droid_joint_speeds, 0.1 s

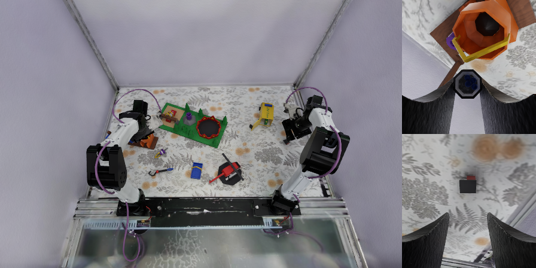R joints -23 104 76 -52 -10 -41, 323 -434 84, 24 9 -97, 34 -94 -1, 56. L joints -3 92 64 -45 -14 52, 323 357 108, 31 23 -92, -74 -55 -39, 32. Camera -170 14 965, 51 2 -86, 0 -100 -2

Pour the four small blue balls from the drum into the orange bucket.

[0.00, 0.00, 0.00, 0.00, 0.00, 0.00, 0.38, 0.00, -0.02, -0.01, 0.00, 0.00, -0.01, 1.00]
